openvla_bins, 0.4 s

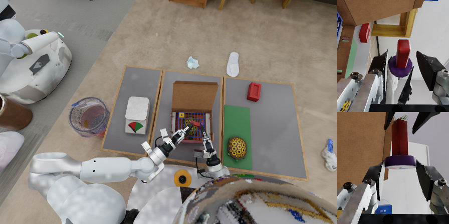R 162 69 759, -30 -95 -1, -14 5 -99, 38. L 112 66 763, 75 -62 24, -3 -39 -92, 36. Camera 1183, -1 -36 -93

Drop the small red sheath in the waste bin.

128 128 128 128 128 128 66 134 123 130 128 128 127 61
